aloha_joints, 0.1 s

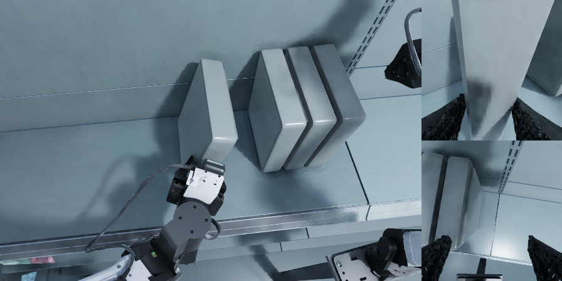R joints -14 77 99 -83 -7 -13, 280 -358 313, 48 1 -88, 0 -100 -1, 94. L joints -61 89 26 46 -35 3, 267 21 127, 87 -41 -26, -47 -86 -21, 56. Camera 43 60 677, 45 -11 -89, -24 -97 0
[-1.070, 1.558, 0.449, 0.796, -0.617, 0.048, 0.60, -0.252, 1.349, 1.731, -1.456, -0.120, -0.230, 1.00]

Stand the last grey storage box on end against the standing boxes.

[-1.114, 1.697, 0.504, 1.019, -0.596, -0.129, 0.21, -0.252, 1.349, 1.731, -1.456, -0.120, -0.230, 1.00]
